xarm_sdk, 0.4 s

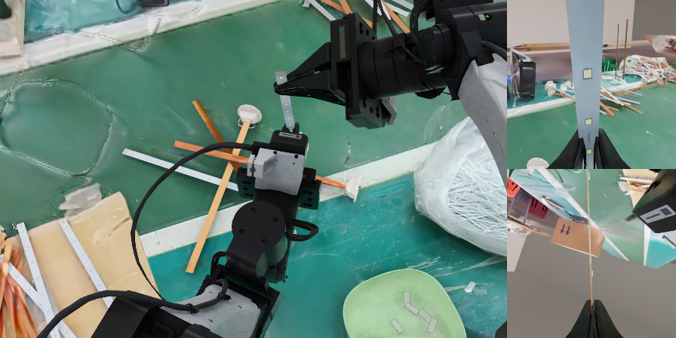R 408 -157 320, 43 79 -44, -89 30 -34, 2. L 455 -179 165, 85 -51 12, -51 -86 1, 9. Camera 2 4 848, 51 -15 -84, -32 -95 -3
right.set_servo_cartesian([407.6, -156.7, 320.1, -142.5, 56.4, -76.3])
right.set_gripper_position(15)
left.set_servo_cartesian([454.5, -179.1, 165.0, 4.7, -83.2, 144.5])
left.set_gripper_position(77)

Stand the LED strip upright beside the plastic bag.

right.set_gripper_position(206)
left.set_servo_cartesian([455.4, -177.3, 164.0, 4.7, -83.2, 145.0])
left.set_gripper_position(0)
